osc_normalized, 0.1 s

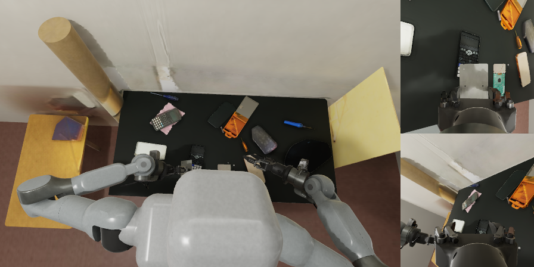R 282 -216 253, 45 77 -45, 28 -60 -75, 77. L 219 69 116, 9 -52 -85, 2 -85 53, 64. Camera 63 -2 1274, 29 0 -96, 4 -100 1

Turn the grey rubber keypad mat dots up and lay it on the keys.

[-0.010, 0.068, 0.010, 0.060, 0.030, 0.017, -0.72, 0.018, -0.041, 0.070, -0.105, -0.007, 0.003, -0.28]
